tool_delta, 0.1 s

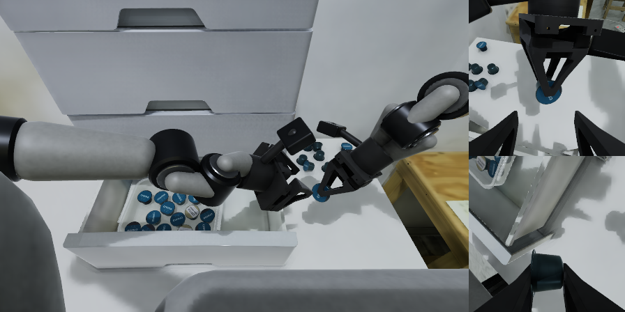R 190 392 283, -50 86 -5, 72 45 52, 25. L 122 343 266, 84 51 22, 25 0 -97, 52. Base. Camera 596, 0 72 70, 100 0 0

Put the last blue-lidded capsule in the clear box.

R506496494501501509497 L497500508500500499501 B500500500
